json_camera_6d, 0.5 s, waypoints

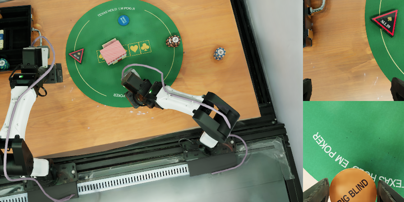R -60 -31 1411, -29 -7 95, 78 -59 20, 48. L -384 -110 1343, -3 -22 98, 100 -4 2, 81. Camera 1417, 0 -25 -97
{"right": {"position": [-0.060, -0.031, 1.411], "rotation": [-0.553, -0.801, -0.227, 0.780, -0.594, 0.196], "gripper": 0.048}, "left": {"position": [-0.384, -0.110, 1.343], "rotation": [-0.037, -0.975, -0.220, 0.999, -0.041, 0.017], "gripper": 0.081}}

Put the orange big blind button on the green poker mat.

{"right": {"position": [0.008, -0.153, 1.440], "rotation": [-0.123, -0.978, -0.167, 0.991, -0.131, 0.041], "gripper": 0.036}, "left": {"position": [-0.418, -0.052, 1.346], "rotation": [-0.104, -0.965, -0.240, 0.993, -0.115, 0.035], "gripper": 0.082}}
